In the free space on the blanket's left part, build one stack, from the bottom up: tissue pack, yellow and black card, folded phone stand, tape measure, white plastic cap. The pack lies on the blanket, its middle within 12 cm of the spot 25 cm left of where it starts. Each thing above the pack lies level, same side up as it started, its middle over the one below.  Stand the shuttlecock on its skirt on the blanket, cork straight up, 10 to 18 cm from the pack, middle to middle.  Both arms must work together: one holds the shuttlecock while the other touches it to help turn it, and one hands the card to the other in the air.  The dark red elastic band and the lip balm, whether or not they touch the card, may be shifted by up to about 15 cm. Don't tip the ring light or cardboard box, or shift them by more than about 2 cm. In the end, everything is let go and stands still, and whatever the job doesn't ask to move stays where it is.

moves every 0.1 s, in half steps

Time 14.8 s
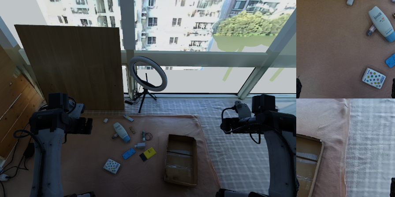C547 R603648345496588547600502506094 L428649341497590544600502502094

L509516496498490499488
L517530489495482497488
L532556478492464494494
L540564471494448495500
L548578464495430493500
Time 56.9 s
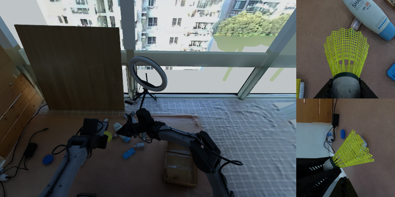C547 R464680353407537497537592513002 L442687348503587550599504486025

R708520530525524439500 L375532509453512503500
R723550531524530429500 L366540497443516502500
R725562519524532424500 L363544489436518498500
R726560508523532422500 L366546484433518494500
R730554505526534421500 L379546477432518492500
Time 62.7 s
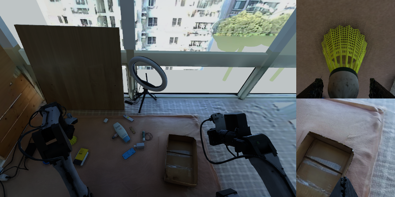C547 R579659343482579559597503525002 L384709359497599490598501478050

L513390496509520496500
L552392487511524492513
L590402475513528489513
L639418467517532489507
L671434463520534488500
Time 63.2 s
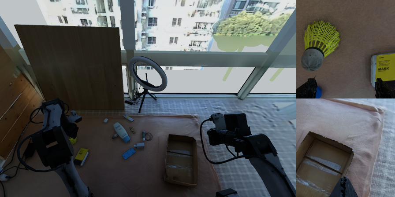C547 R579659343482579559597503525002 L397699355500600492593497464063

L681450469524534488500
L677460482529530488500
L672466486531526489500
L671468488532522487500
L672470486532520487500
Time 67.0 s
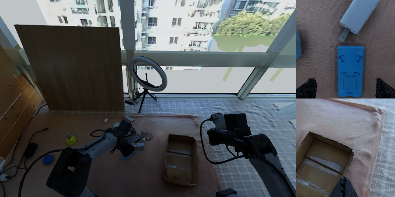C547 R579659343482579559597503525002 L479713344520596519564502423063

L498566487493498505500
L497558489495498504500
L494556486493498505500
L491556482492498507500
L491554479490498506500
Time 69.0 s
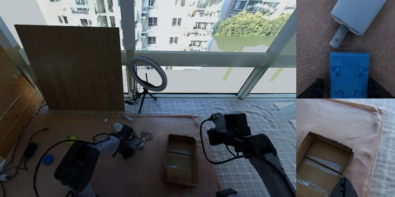C547 R579659343482579559597503525002 L480723344519597518565501424042

L495502493496500503484
L493502492
L494502490
L494502490
L494480490496496503506
L494456490496492503500
L492414494497482501500
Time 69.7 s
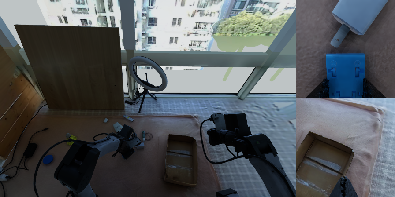C547 R579658343482579559597503525002 L479723344519597518566501425036

L489372494497476501500
L465350502504470497500
L440352502506468497500
L387396484503464499500
L343434476499462502500
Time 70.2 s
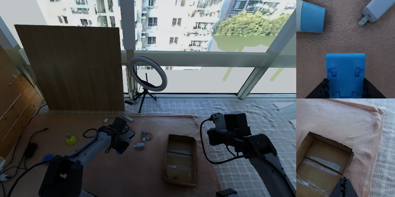C547 R579658343482579559597503525002 L468704344515597521581501441036

L323458471499464502500
L323474464499472502500
L330480463500478500500
L337478467502482496500
L353478470505486496500
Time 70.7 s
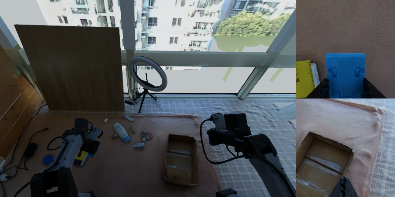C547 R579658343482579559597503525002 L431703339505598521595502468036

L365482474506490497500
L400494488506496497500
L423502500509498496500
L460510513513500498500
L480518521516502499500
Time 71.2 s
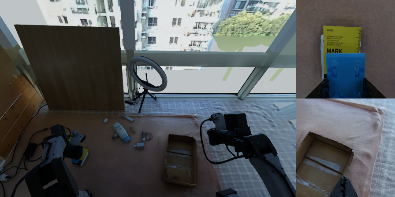C547 R579658343482579559597503525002 L409708333504598518598500482036

L493522521515502501500
L498528517512502499500
L497524519512502499500
L496520521513504500500
L495508518512504499500
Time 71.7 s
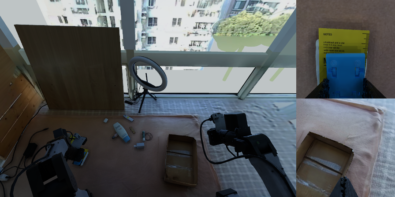C547 R579658343482579559597503525002 L410716333504598519598500482036

L495496518512504499500
L495486518512502499500
L497484514512502499500
L500484513510504498500
L501484512508504497500
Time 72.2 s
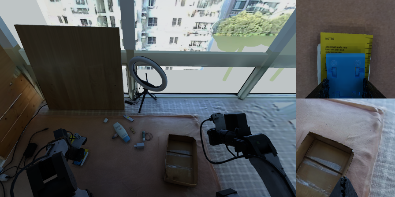C547 R579658343482579559597503525002 L409717334503598521598501482036

L500486509508502497500
L498486508507502499500
L496486507506502501500
L496488507505502503500
L496488507
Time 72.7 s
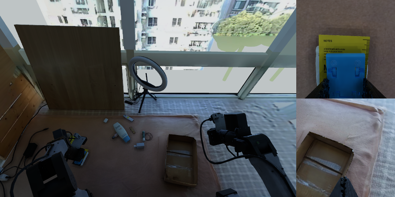C547 R579658343482579559597503525002 L410717334505597522598499481036

L496488507
L497492505
L498494504
L498498504
L498498504
hold
hold
L498498504
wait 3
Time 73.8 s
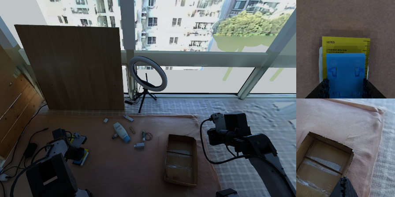C547 R579658343482579559597503525002 L409715335504597524598500481036

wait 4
L498504504
L498508508
L498508508
L500508504
L503512499496500498523
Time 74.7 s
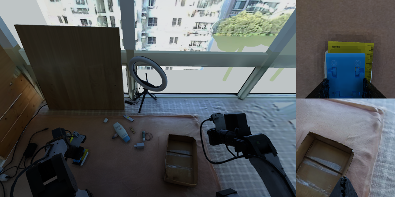C547 R579658343482579559597503525002 L408715336503597526598502481040

L504512497495500497523
L504512497495500497513
L504512497
L505514496495500497500
L505512494
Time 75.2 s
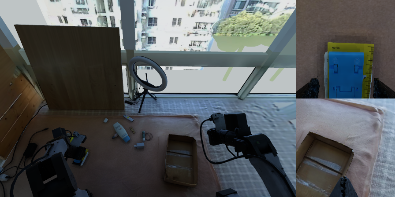C547 R579658343482579559597503525002 L408715336504597525598501481058

L505486496496496498500
L502462496
L493430496498490499500
L488408489498488499500
L457416475498484499522
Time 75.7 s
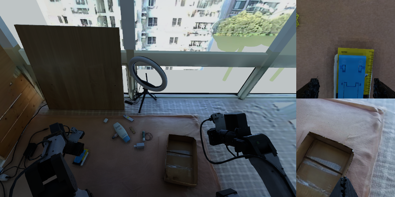C547 R579658343482579559597503525002 L406706340502596527599502484063

L430436461496482498522
L389468449493480496510
L371490448492484494500
L366508455491490491500
L371512457493494492500
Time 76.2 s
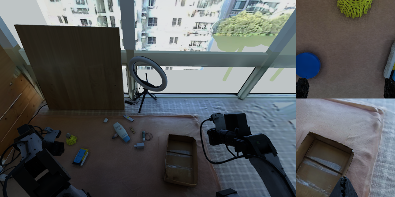C547 R579658343482579559597503525002 L378700333496597525600504502079

L396510466497498492500
L416510472499500493500
L449520476500502491500
L469530482500502491500
L492524485500504491500
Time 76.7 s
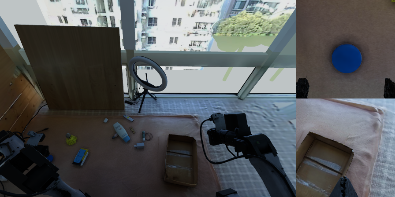C547 R579658343482579559597503525002 L361704329495597524600503507079

L500512491501504494500
L500502496503504495500
L502500496503504495500
L502500496503504495500
L505504494503504495500
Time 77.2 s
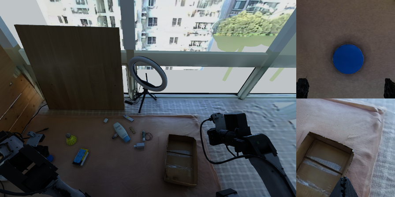C547 R579658343482579559597503525002 L361704329496597524600503506079

L505504494
L505504494
L507504495
L506504497
L505502498
